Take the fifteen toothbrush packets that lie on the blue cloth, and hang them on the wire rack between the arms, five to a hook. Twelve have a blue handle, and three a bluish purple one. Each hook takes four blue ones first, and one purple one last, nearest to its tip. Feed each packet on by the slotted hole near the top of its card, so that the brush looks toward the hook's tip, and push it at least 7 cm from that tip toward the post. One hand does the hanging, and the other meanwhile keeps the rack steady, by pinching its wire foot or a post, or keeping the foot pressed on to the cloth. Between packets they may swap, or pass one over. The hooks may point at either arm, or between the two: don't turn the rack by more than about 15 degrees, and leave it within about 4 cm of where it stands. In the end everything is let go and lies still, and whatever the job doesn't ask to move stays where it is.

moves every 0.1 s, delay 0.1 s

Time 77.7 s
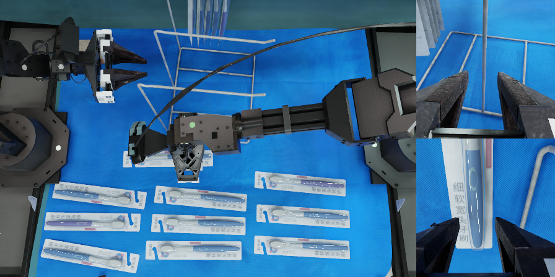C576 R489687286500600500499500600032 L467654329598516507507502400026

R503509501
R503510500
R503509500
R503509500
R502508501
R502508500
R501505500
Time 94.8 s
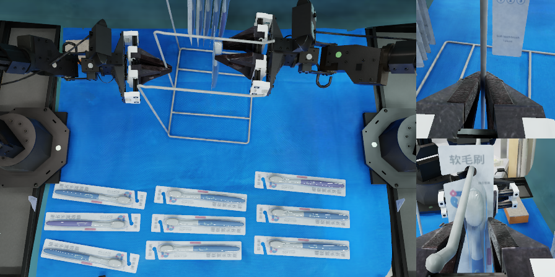C576 R501632326400501509509502600019 L480657329598517506506503400002

hold
hold
hold
hold
R501500499500500500515
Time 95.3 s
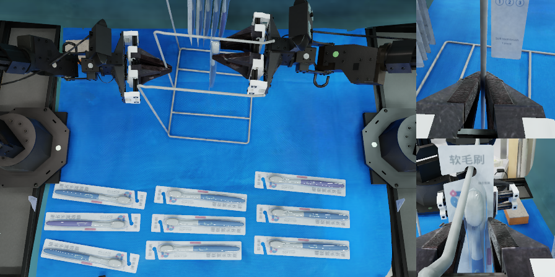C576 R501632326400501509509502600019 L480657329598517506506503400002

R501500499500500500515
R509500500500500500511
R517501499
R538500497
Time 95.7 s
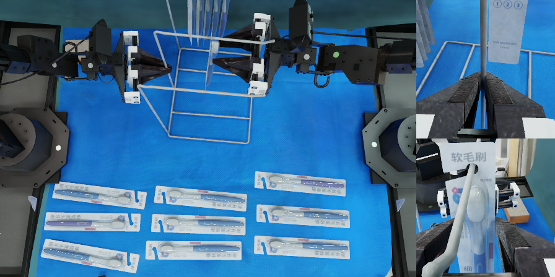C576 R503633325400502508508501600032 L480657329598517506506503400002

R555500498500502499500
R555493488502504495500
R548488478503505490500
R530481470501505487500
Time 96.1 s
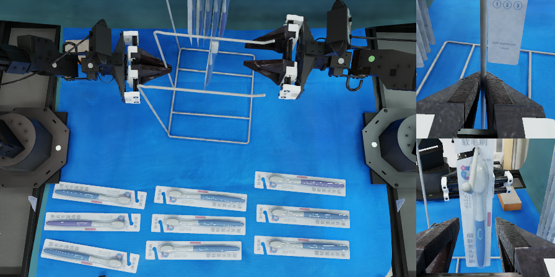C576 R520629322401507513512497599032 L480657329598517506506503400002

R516477467500505485500
R509474467498504485500
R507466468497504485500
R505464471497503484500
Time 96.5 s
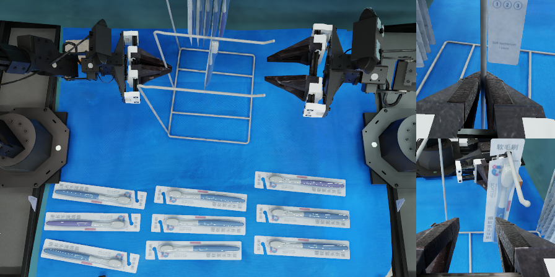C576 R525621310405525517516494598032 L480657329598517506506503400002

R502464472496501482500
R488473471494500476500
R474480470494499471500
R457498467494498468500
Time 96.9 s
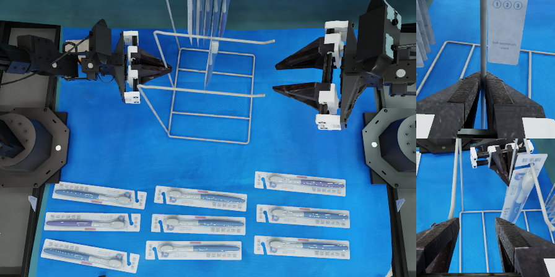C576 R522610300416552516515494599032 L480657329598517506506503400002

R448509466494498468500
R444521466494499470500
R444528467495499473500
R448534468495500476500
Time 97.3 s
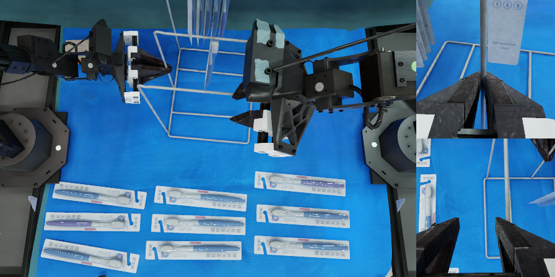C576 R503617287442581510511496599032 L480657329598517506506503400002

R451538469495500478500
R458544470495501479500
R463549470496501480500
R470553472496501482500
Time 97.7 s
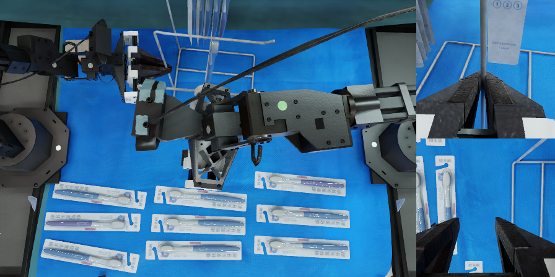C576 R487634276467594505509498600032 L480657329598517506506503400002

R476555472497501483500
R484557475497501484500
R489558477497501484500
R495559480498501486500
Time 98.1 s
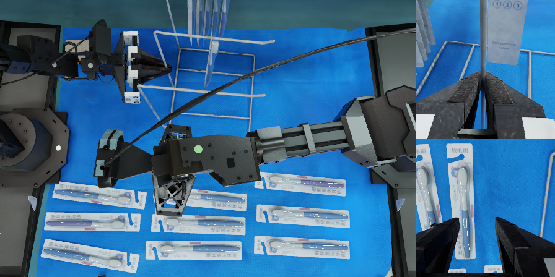C576 R481658267490599502509499600032 L480657329598517506506503400002

R500558484499501488500
R501548489499501493500
R500539493499501497500
R500525498
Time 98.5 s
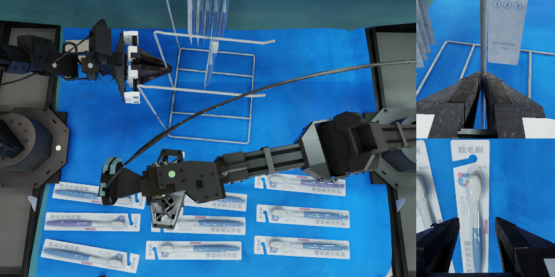C576 R481678262502600501509499600032 L480657329598517506506503400002

R501517500
R501505500
R500497500
R500493500
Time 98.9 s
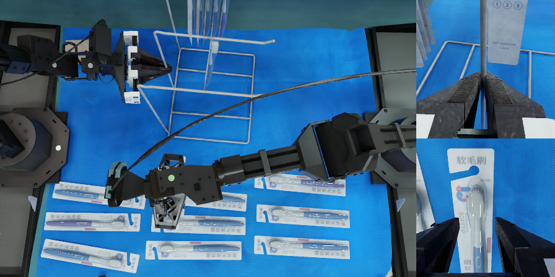C576 R481684262503600501509499600032 L480657329598517506506503400002

R500492500
R500492500
R500492500
R500492500
R500492500
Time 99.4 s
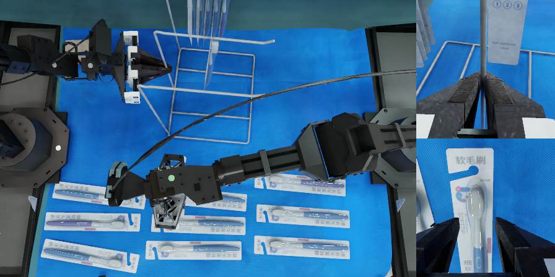C576 R481685262503600501510499600032 L480657329598517506506503400002

R498490501
R498492500
R499495500
R499496500
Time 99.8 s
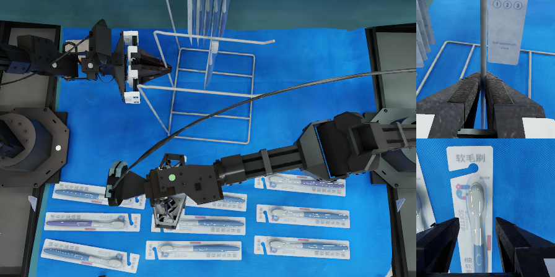C576 R481683262502600500510499600032 L480657329598517506506503400002

R499498500
hold
hold
R506506500
R512511499
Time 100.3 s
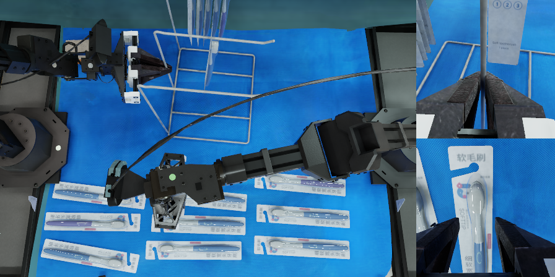C576 R482683262502600500510499600032 L480657329598517506506503400002

R510514500500500501500
R506514500
R504514500
R503512501
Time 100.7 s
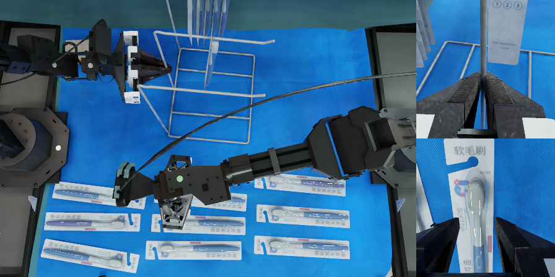C576 R484687262501600500510500600032 L480657329598517506506503400002

R502508500
R501506500
R501505500
R502505501
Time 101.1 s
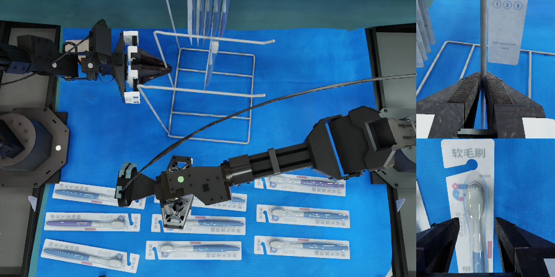C576 R484689262500600500510500600032 L480657329598517506506503400002

R502505501
R502504501
R502504501
R502504501
R502504501
R501503500
R501503500
R500502500
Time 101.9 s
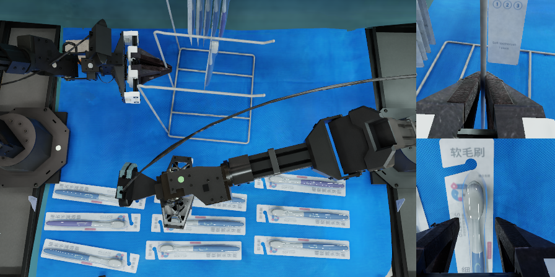C576 R484690262501600500510500600032 L480657329598517506506503400002

R501502500
hold
R500502500
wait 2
R500503500
R500505500500500499500
R500505500500500499493
R500506500500500499493
R499505500500500499495
R498505500
R498503500
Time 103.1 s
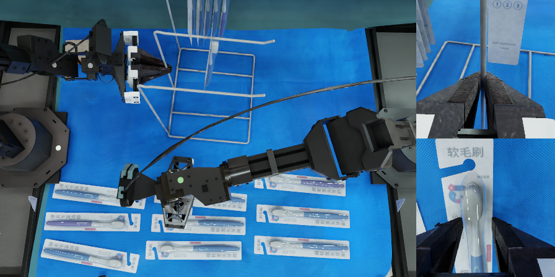C576 R485691262502600501510499600026 L480657329598517506506503400002

R499503500
R499503500
R499502500
R499502500500500500482
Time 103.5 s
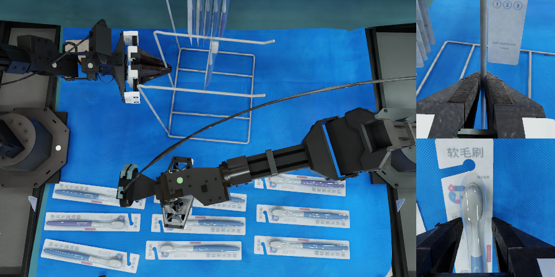C576 R485691262502600501510499600026 L480657329598517506506503400002

R499501500500500500482
R499501500500500500490
R500502501500500500490
R501502501500500500490
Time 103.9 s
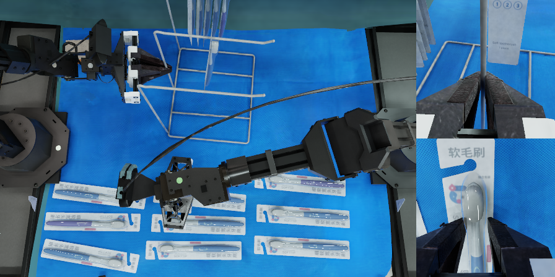C576 R484691262502600501510499600018 L480657329598517506506503400002

hold
R501502501
hold
hold
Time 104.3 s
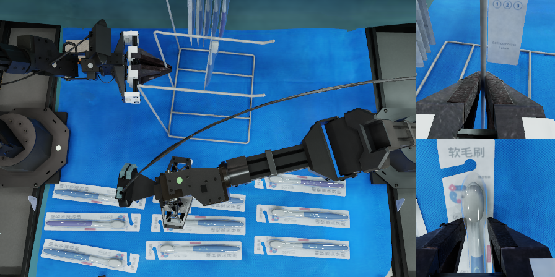C576 R484691262502600500510499600018 L480657329598517506506503400002

R501501501
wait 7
R501493500
R501485500
R501464505502502504490
R499443510503504509490
R503426519505507517490
R508421527506508523490
